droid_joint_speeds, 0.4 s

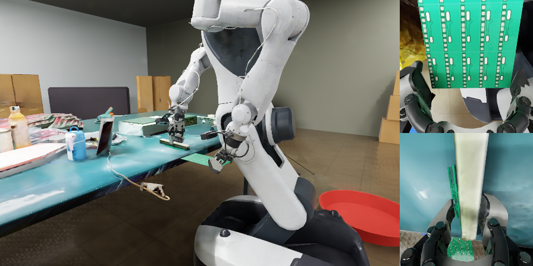R joints -10 -102 -38 -77 106 41 -28, 251 128 22, 9 15 -98, -20 -97 -17, 36. L joints 159 -79 -80 -107 88 8 -3, -51 224 -15, 42 -5 -91, -12 -99 0, 112. Camera -419 1024 316, 49 -84 -21, -86 -50 0

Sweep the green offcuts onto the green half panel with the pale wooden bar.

[-0.07, -0.10, 0.05, 0.17, 0.10, 0.04, -0.08, 0.89, -0.01, 0.03, 0.02, 0.00, -0.03, 0.03, 0.00, 0.27]
